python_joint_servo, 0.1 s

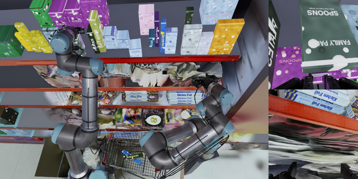R joints 11 -150 127 -85 -34 -67, 374 -445 421, 85 -1 -53, 2 100 0, 88. L joints 60 -68 20 -101 -74 -3, 705 222 802, 85 -16 -50, 24 97 10, 21. Camera -240 79 1556, 51 -6 -86, -29 -95 -10
right.servo_j([0.200, -2.624, 2.210, -1.489, -0.598, -1.177])
right.gripper.move(0.088)
left.servo_j([1.055, -1.179, 0.341, -1.757, -1.289, -0.049])
left.gripper.move(0.021)

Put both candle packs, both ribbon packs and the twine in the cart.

left.servo_j([1.060, -1.231, 0.408, -1.871, -1.320, -0.023])
left.gripper.move(0.000)
